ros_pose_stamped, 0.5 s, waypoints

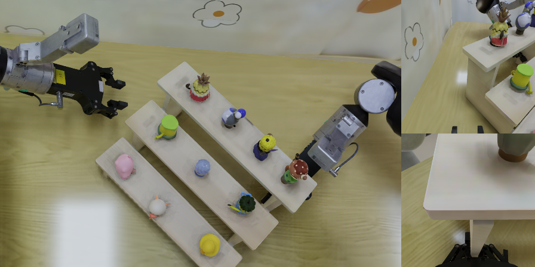R 346 -90 37, -56 61 -56, 73 68 1, 10. L 530 185 79, 7 -83 -56, -100 -9 1, 33. Camera 147 207 864, 36 -19 -91, -6 -98 18
right_pose: {position: {x: 0.3455, y: -0.0903, z: 0.0367}, orientation: {x: -0.352, y: -0.810, z: -0.191, w: 0.429}}
right_gripper: {position: 0.0097}
left_pose: {position: {x: 0.5303, y: 0.1848, z: 0.0795}, orientation: {x: 0.653, y: -0.593, z: 0.346, w: 0.319}}
left_gripper: {position: 0.0328}

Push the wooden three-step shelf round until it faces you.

right_pose: {position: {x: 0.3506, y: -0.0860, z: 0.0357}, orientation: {x: -0.351, y: -0.812, z: -0.189, w: 0.427}}
right_gripper: {position: 0.0397}
left_pose: {position: {x: 0.5113, y: 0.1656, z: 0.0647}, orientation: {x: 0.654, y: -0.593, z: 0.346, w: 0.318}}
left_gripper: {position: 0.0321}
